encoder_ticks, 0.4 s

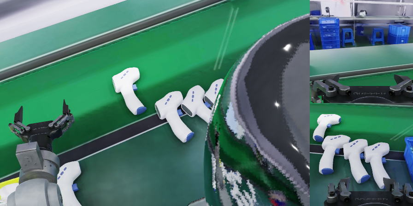R joints -114 36 44 140 61 -40 22, 348 -260 119, 67 18 -72, 23 -97 -2, 62. L joints 85 -78 -33 -117 -12 25 4, 543 206 152, 96 -16 -24, -16 -99 2, 102. Camera -45 121 971, 51 -18 -84, -33 -94 0
755,2455,2550,3637,2747,1589,2294,62,3011,1156,1673,722,1910,2330,2099,102

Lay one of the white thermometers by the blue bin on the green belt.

1254,2356,2081,3597,3056,1578,2636,62,3011,1156,1673,722,1910,2330,2099,102
